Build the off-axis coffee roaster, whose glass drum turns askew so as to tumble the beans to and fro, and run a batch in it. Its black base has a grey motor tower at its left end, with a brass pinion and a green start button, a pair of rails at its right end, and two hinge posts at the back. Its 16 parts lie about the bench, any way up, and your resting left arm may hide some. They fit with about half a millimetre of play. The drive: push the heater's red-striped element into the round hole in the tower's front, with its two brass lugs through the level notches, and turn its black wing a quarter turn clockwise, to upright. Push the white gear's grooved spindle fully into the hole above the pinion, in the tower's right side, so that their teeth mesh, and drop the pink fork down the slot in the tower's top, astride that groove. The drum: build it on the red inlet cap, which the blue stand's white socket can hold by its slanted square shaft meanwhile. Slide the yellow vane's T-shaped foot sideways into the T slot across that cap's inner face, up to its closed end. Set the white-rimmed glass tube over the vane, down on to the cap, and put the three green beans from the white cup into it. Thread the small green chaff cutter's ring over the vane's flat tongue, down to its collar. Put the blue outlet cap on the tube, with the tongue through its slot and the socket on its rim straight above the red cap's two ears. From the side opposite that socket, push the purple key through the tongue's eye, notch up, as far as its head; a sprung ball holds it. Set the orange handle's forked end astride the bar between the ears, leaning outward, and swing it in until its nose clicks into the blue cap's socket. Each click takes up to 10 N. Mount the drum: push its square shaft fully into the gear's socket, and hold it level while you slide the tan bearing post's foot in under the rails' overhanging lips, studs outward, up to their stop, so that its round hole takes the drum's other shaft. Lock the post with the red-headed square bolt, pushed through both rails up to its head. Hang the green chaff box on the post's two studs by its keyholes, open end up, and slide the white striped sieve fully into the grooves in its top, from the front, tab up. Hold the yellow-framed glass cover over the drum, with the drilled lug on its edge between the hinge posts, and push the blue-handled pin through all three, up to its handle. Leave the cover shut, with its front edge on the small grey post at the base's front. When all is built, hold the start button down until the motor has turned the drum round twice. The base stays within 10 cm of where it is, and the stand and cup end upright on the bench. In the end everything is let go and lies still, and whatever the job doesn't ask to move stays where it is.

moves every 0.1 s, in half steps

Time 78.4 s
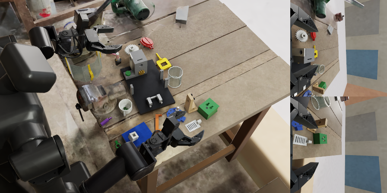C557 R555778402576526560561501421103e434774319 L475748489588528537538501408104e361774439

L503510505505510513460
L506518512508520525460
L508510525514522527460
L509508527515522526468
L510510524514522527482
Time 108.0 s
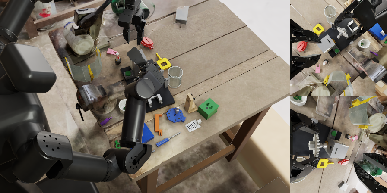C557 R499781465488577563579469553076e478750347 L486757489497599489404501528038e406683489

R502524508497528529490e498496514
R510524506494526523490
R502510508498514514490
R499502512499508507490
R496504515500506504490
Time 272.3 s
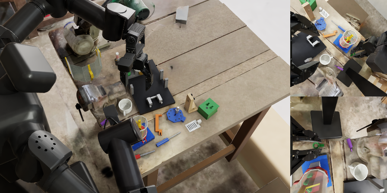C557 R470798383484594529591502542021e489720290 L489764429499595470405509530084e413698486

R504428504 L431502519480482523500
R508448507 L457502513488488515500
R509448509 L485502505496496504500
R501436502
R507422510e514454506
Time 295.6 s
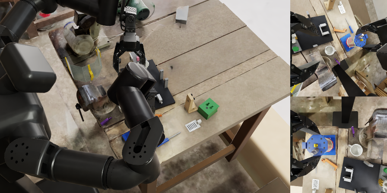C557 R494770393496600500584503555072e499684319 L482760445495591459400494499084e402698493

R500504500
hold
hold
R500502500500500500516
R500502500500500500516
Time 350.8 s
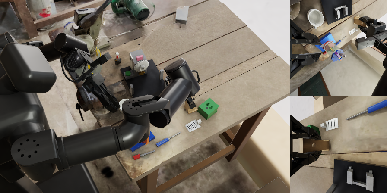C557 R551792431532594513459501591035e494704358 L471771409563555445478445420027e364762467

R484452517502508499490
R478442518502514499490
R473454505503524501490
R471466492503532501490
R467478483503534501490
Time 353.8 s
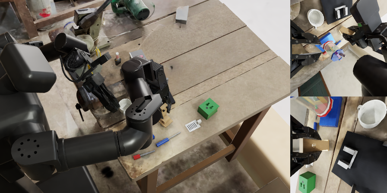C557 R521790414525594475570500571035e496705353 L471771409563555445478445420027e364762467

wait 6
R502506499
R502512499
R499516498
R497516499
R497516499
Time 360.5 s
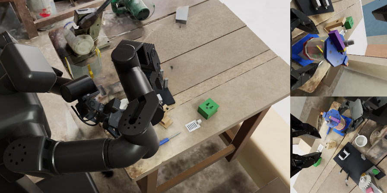C557 R512752415527596497541491591047e497678334 L497793392582554482480499402094e378771450

L512506496
L510506497
L505502497499500498460
L501500497500500500460
L499502498500502500460
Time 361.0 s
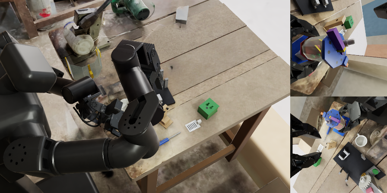C557 R512752415527596497541491591047e497678334 L498794392582554482480499402072e379771449

L500500500500502500460
L500500500500500500460
L500500500500500500460
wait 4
R521480494503500510500 L503490501
R540458486505502520500 L506478504
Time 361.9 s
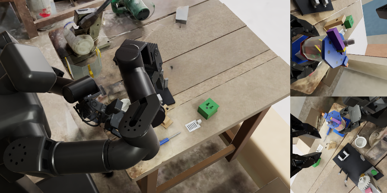C557 R513751415524597497540493591047e498678333 L498794392582554482479499402072e379771449

R554446484508506521500 L509470504
R561438483510506524500 L517448520504504500490
R568428479511508530500 L526426534508508503490
R549454486507506519500 L534428550515512504490
R520486499504504504500e495484498 L534444559520516508490
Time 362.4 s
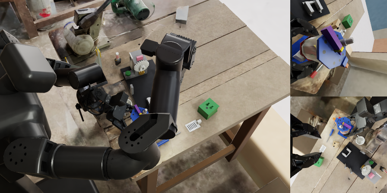C557 R526737410503600504546495589047e498678326 L499789398574564480469505405072e390766453

Re494480501 L525470563522520513490e584436565
R504498498 L520482562523522515490e578422575
L521486572528520515490
L518484567526520516490
L516484559524522517490e563396562
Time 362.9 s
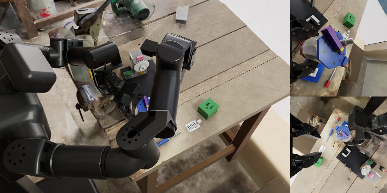C557 R527737410503600504546495589047e497676326 L500788411556580480448515416072e408749467

Re495484503 L515484562526522516490e558378565
Re493480504 L519484573529522517490
R504496498 L518484571529522517490
L519482569528522515490
L516484566528522515490e536366518
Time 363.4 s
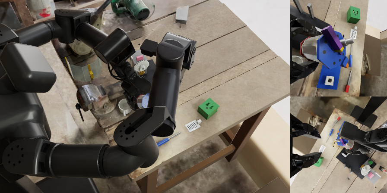C557 R526737410504600504546495589047e496673326 L501788425535593487428518433072e420720476

L516484571528522515490e533368503
L517482574529522517490
L519484569529522517490
Re495486503 L515486562529524517490
Re495484503 L512490563529524517490
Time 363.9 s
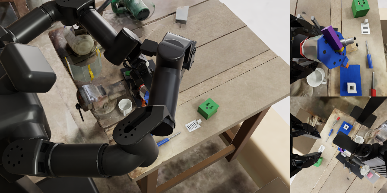C557 R526737410503600504546495589047e496673326 L502788441516599503413516454072e427696473

R504498498 L512494563527522518490
L511500562527522518490
L511504562527524518490
L509508558524522517490
L508510552521516514490e514508479
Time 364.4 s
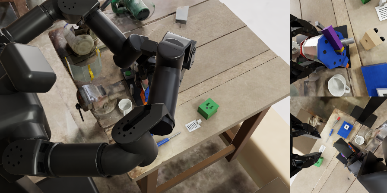C557 R526737410503600504546495589047e496672326 L504789454503598520404508474072e433689464

L505508540517512512490e510518488
Re495488503 L499510516506506508490
Re495486503 L497508513502504504490
R503498496 L498504519503504501490
L496502522
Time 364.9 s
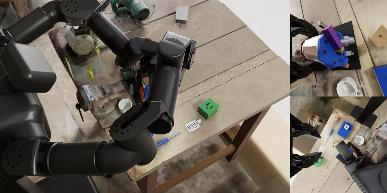C557 R526737410504600504546495589047e495670327 L504791461498596527402504481072e433691464

L496500518503502501490
L499498516504502503490e493516513
L499498516e494518514
L495508512500500500490
L496504511
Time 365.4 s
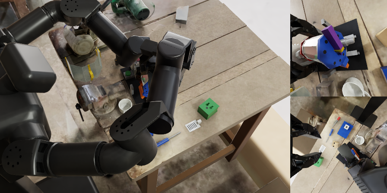C557 R526737410504600504546495589047e495670327 L503791465497595530402503483072e432693466

L500502504
hold
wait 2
L501496502511504504490
L502494504521506505490
L505494497514504502490
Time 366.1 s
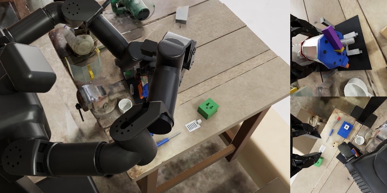C557 R526737410504600504546495589047e495670327 L503791466496593537401502485072e434693463

L505494497
L504494503
L504496503
L501496502
L501498502
L503498501
L503496501
hold
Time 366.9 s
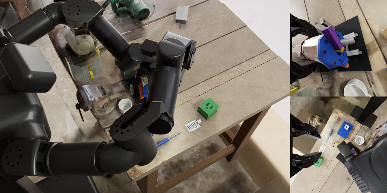C557 R526737410504600504546495589047e495670327 L503791466496592538401502485072e435693462

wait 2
L499498503
L498496505501498497490
L499498507
L500498504
Le494516514
L499500503e493518517
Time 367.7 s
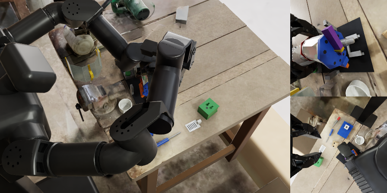C557 R526737410504600504546495589047e495670327 L503789467498592539401504485072e434693463

L493508499
L495504498
L500500500
L501500502
L499502503e493514513
L497502504e492516515
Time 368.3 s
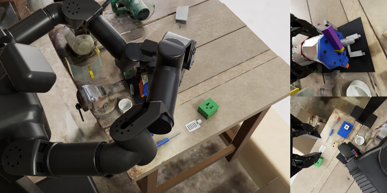C557 R526737410504600504546495589047e495670326 L503789468498592539401504485072e433695465

L494508501
L496506500
hold
hold
L496502504
L496502509
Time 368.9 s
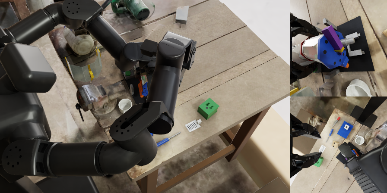C557 R526737410504600504546495589047e495670326 L503790467498592538401504485072e432697466

L494500514
L492500520
L494498519501500497490e486508521
L497496513e487510518
L497498508
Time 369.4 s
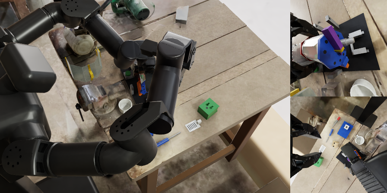C557 R526737410504600504546495589047e495670326 L501790470498592538401504486072e430698469

L499498507
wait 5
L501498506
L500498509502498499490
L499498507
L501498506
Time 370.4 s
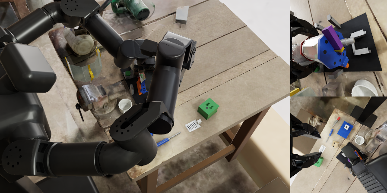C557 R526737410504600504546495589047e495670326 L501790471498592539401504485072e430698470

L500498504
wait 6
R500530500505504511509
R498560501514510522509
R501554497510510520507
R501554497510508520500
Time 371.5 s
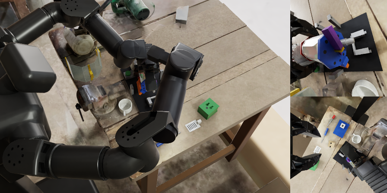C557 R526746410492599511551494586056e497676324 L501790471498592539401504485072e430698470

R497562504516510523500
R500554496509510518500
R498554496509508518500
R497562504516510523500
R500554496510510520500
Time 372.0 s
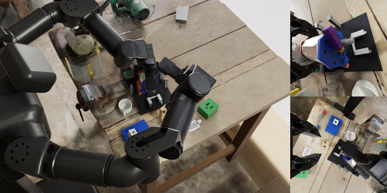C557 R526758411478595523558494581056e499686321 L501790471498592539401504485072e430698470

R500556496510508520500
R497562504514510524500e506566490
R501556493509510518500
R496556497510508520500
R497554504513510521500
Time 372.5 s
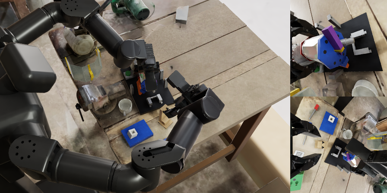C557 R526772410463586536565497576056e501699319 L501790471498592539401504485072e430698470

R499560498509510518500
R493546504506506512500
R493536508505504509500
R491530509504502507500
R492524506503502505500
